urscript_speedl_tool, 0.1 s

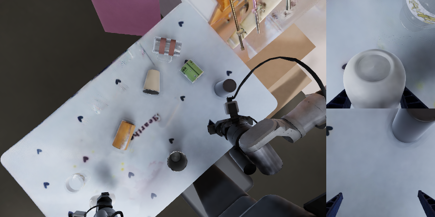R 245 805 0, -10 92 38, 97 1 22, 102. L -264 850 -357, -41 91 3, 8 1 100, 57. Camera 930, 0 100 5, 100 0 0

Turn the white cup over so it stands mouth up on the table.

speedl(in_tool([0.069, 0.108, 0.056, 0.06, 0.61, -0.16]), a=5) # right
rq_move(4) # right
speedl(in_tool([-0.020, -0.046, 0.029, 0.00, -0.68, 0.00]), a=5) # left
rq_move(216) # left
